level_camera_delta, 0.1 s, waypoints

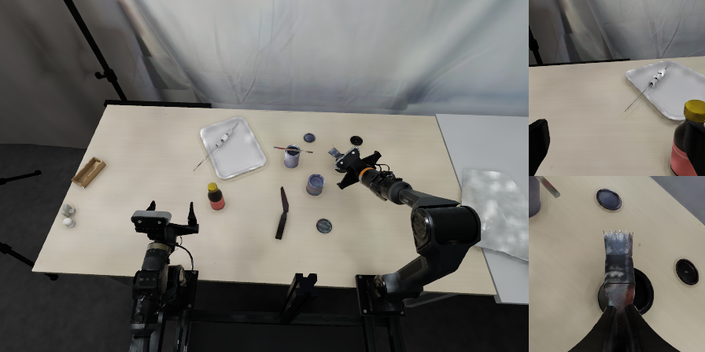R 290 819 538, -15 67 72, 75 -39 53, 6. L -263 745 345, -3 18 98, 99 11 1, 100. Camera 931, 0 86 52, 100 0 0

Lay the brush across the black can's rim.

R519508520507482524494
